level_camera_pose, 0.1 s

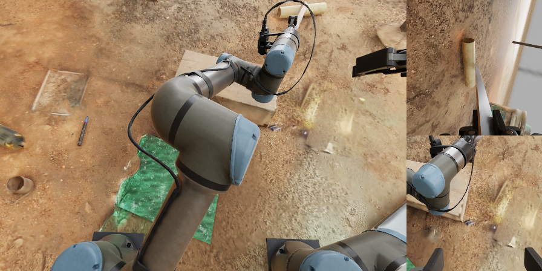R 331 334 285, 0 88 48, 100 0 0, 88. L 326 581 704, 38 35 85, -7 -91 41, 17. Camera 834, -2 91 42, 100 2 0
R583583321500588548600500500088 L582645426538535585493409541017

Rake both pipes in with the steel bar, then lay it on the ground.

L582645422539535585493409541000
